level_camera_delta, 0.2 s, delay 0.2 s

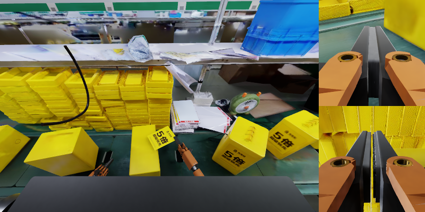R 104 668 358, -43 0 90, 1 100 0, 1. L -352 826 272, 43 21 88, 90 1 -44, 0. Base. Camera 921, -1 70 71, 100 1 0

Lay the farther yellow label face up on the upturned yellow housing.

R477501494500495500499 L500500500500500500500 B500500500
